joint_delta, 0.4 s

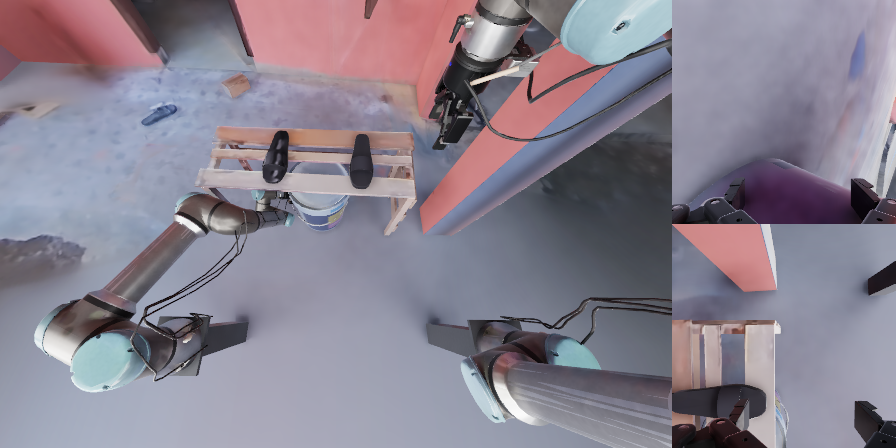R joints 107 -83 74 -82 -90 -69, 482 -217 810, 0 1 -100, -100 6 0, 88. L joints 70 14 47 -196 -123 102, 770 200 58, 36 -72 -60, 51 -38 77, 87. Camera 104 4 1178, 38 1 -92, 1 -100 -1

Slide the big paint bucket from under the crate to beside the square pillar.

R500500500500500500499 L480488526480494494501
